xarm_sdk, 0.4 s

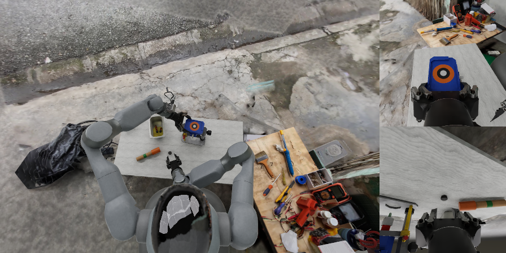R 381 127 295, 70 32 -64, -42 91 0, 40. L 543 14 427, -6 -67 -74, -99 12 -2, 81. Camera 61 -6 1553, 39 2 -92, 8 -100 1
right.set_servo_cartesian([380.7, 126.6, 294.5, 179.9, 50.1, -155.3])
right.set_gripper_position(353)
left.set_servo_cartesian([543.3, 14.3, 426.9, -178.3, -42.7, -97.9])
left.set_gripper_position(714)

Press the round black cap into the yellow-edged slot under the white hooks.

right.set_servo_cartesian([390.3, 133.1, 273.3, 180.2, 50.1, -155.0])
right.set_gripper_position(356)
left.set_servo_cartesian([543.4, 14.1, 426.9, -178.2, -42.8, -98.0])
left.set_gripper_position(351)
